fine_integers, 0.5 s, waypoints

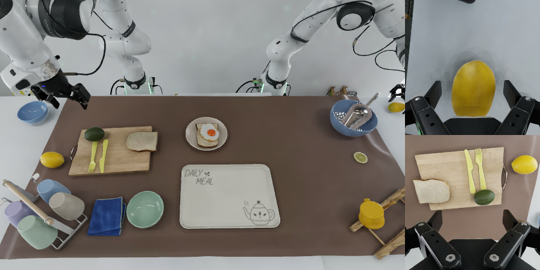R 532 -467 333, -13 -3 -99, -3 -100 4, 88. L 261 981 20, 0 0 -100, 95 30 0, 88. Camera 1065 -56 889, -59 2 -80, 2 100 1
53164,-46732,33274,31011,-502,-2001,8760,26131,98136,2037,18555,25341,40,8760

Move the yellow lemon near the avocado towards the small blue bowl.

53164,-46733,33275,31011,-502,-2001,8760,26249,98168,1866,18664,25209,44,8760
